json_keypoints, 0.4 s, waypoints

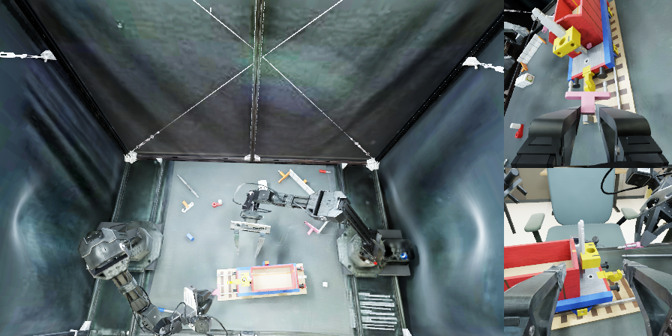R -44 11 168, -99 9 -9, 9 100 1, 59. L -178 134 108, 49 -67 -56, -79 -7 -61, 15. Camera -229 15 1235, 45 -1 -89, 2 -100 2
{"right": {"points": [74.6, -0.5, 178.7, -48.1, -28.5, 167.4, -40.7, 50.3, 168.5]}, "left": {"points": [-236.9, 213.7, 175.0, -191.4, 132.5, 97.4, -163.9, 135.0, 118.6]}}

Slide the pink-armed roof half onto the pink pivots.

{"right": {"points": [74.7, -0.3, 178.5, -48.0, -28.6, 167.3, -40.5, 50.7, 168.3]}, "left": {"points": [-242.4, 190.6, 178.5, -187.9, 109.2, 108.4, -172.7, 110.7, 121.4]}}
